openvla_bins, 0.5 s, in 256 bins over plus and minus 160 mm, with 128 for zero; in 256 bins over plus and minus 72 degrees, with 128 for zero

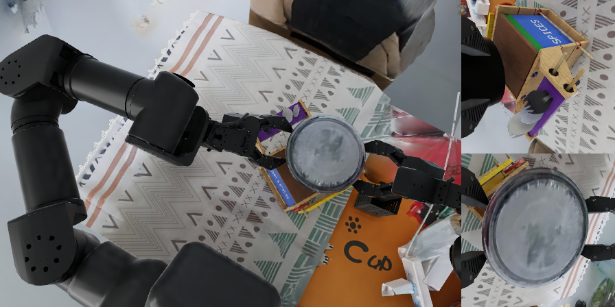R 288 25 802, -49 -18 86, 26 -96 -5, 63. L 122 -19 807, 72 14 68, 24 -97 -6, 60. Camera 1035, 0 -21 -98

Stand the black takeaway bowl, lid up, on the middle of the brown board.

122 135 137 128 128 128 147 121 136 136 128 127 127 141
